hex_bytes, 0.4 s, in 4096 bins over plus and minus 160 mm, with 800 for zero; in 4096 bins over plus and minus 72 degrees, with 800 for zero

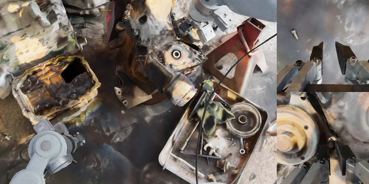R 143 842 583, -20 96 17, -74 -4 -67, 13. L -206 1035 256, 9 95 29, 78 -25 58, 20. Camera 1195, 0 92 40, 100 0 0

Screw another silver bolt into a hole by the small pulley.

8057FE7FE806803C1BFFF78860C9FD8DD7846DBCE5
